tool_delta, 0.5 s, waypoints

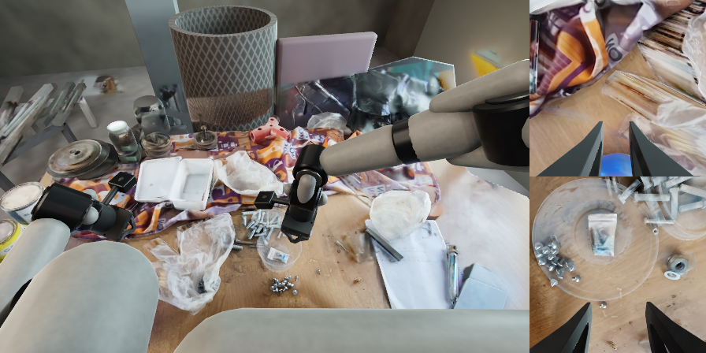R 80 571 363, -5 100 3, 35 -1 94, 43. L -335 547 363, 11 91 39, 95 2 -33, 20. Base. Camera 691, 0 71 70, 100 0 0

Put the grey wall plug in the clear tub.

R391547488501500499499 L573571544486504540501 B500500499
